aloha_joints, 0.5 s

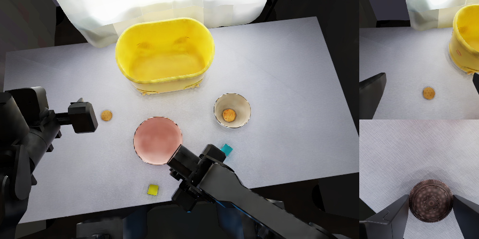R joints 49 84 49 -45 0 0, 177 -51 37, 11 12 -99, 75 -66 0, 39. L joints 0 71 74 -44 1 0, 356 246 266, 76 -2 -65, -2 -100 1, 86. Camera 157 -4 757, 27 -3 -96, -10 -99 0
[-0.005, 1.234, 1.284, -0.762, 0.011, 0.000, 1.00, 0.847, 1.472, 0.857, -0.793, 0.004, -0.006, 0.45]

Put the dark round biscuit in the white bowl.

[-0.005, 1.234, 1.284, -0.762, 0.011, 0.000, 1.00, 0.578, 1.464, 1.061, -0.990, -0.005, -0.054, 0.37]
